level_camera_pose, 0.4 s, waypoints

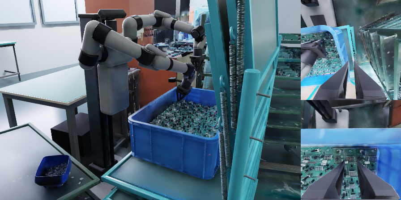R 181 511 1420, -29 94 18, 51 -1 86, 31. L 299 353 1542, 3 100 2, 62 -4 79, 14. Camera 666, 0 34 94, 100 0 0
R545628605471594518551499586031 L575588635503600502562496579014

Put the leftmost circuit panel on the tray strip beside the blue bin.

R545634604471594518551499586031 L575588636503600502562496579014
